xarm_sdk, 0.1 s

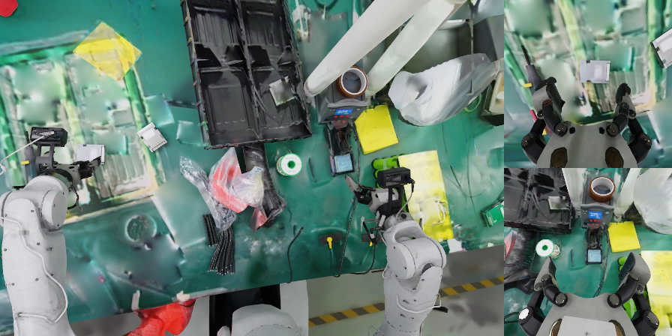R 454 -250 201, 79 11 -60, 16 -99 2, 120. L 487 524 70, 46 1 -89, 0 -100 -1, 101. Camera 444 192 965, 2 -16 -99, 0 -99 16
right.set_servo_cartesian([453.5, -249.5, 201.2, 177.9, -53.2, 10.9])
right.set_gripper_position(850)
left.set_servo_cartesian([487.0, 524.2, 70.4, -179.1, -27.2, -0.4])
left.set_gripper_position(717)

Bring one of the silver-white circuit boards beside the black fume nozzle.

left.set_servo_cartesian([494.7, 516.2, 66.4, -179.7, -25.7, -0.7])
left.set_gripper_position(723)
